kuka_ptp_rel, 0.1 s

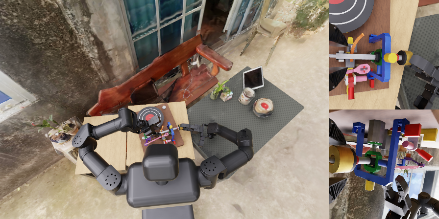R joints -71 -66 110 -89 50 -25 -58, 398 -164 131, 27 96 8, -16 -4 99, 53. L joints -84 46 -71 -126 99 72 11, 352 10 180, 13 -50 -85, -97 -25 -1, 36. Camera -93 -20 1300, 49 -3 -87, -9 -100 -2

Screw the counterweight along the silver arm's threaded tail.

R: PTP_REL {A1 0.31, A2 0.13, A3 -0.07, A4 0.00, A5 0.26, A6 0.58, A7 -0.25}
R: GRIP(54.1)
L: GRIP(36.3)
